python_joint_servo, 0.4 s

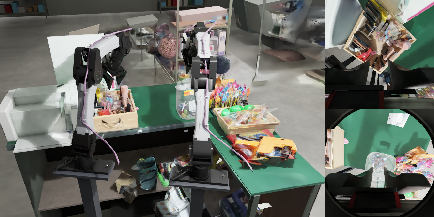R joints 4 127 143 -70 -16 -20, 509 -160 243, 54 32 -78, 50 -87 -1, 36. L joints -11 110 112 -83 -28 -68, 383 210 202, 23 43 -87, 87 -50 -1, 59. Camera -804 -187 771, 86 11 -50, 13 -99 0
right.servo_j([0.068, 2.221, 2.495, -1.221, -0.284, -0.358])
right.gripper.move(0.036)
left.servo_j([-0.186, 1.920, 1.961, -1.444, -0.488, -1.193])
left.gripper.move(0.059)

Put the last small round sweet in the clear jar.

finish()
